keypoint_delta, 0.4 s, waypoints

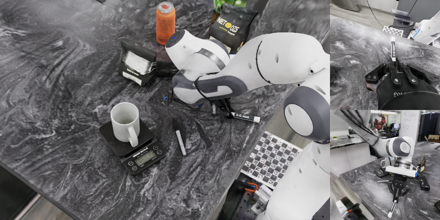R 212 1169 810, 53 84 -14, -25 0 -97, 15. Camera 1186, 0 82 57, 100 0 0

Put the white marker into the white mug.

R427374466415534517417537549
